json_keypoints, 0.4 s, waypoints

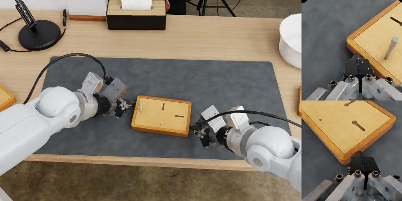R 608 -90 21, 58 50 -65, 65 -76 0, 0. L 694 85 20, 53 -56 -64, -72 -69 0, 0. Camera 78 17 841, 61 2 -79, 3 -100 0
{"right": {"points": [538.2, -150.1, 99.0, 601.1, -82.9, 21.3, 614.1, -98.0, 21.3]}, "left": {"points": [631.0, 152.2, 96.7, 687.0, 78.5, 19.6, 701.5, 92.3, 19.5]}}

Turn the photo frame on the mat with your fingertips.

{"right": {"points": [507.0, -116.3, 98.8, 565.2, -44.6, 21.5, 579.2, -58.9, 21.3]}, "left": {"points": [685.7, 129.8, 97.7, 726.1, 47.0, 20.1, 743.1, 57.7, 20.1]}}
